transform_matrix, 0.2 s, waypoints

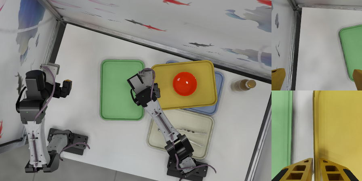R 338 -47 106, 29 -18 -94, 31 -91 27, 8. L 275 355 321, 49 0 -87, 0 -100 0, 94. Camera 255 1 1543, 4 2 -100, 22 -98 -1
right matrix: 0.905 0.311 0.290 0.338 0.371 -0.911 -0.181 -0.047 0.207 0.271 -0.940 0.106; gripper: 0.008
left matrix: 0.871 -0.003 0.492 0.275 0.000 -1.000 -0.005 0.355 0.492 0.004 -0.871 0.321; gripper: 0.094

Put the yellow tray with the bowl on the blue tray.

right matrix: 0.959 0.036 0.281 0.384 0.119 -0.952 -0.282 -0.081 0.258 0.304 -0.917 0.094; gripper: 0.000
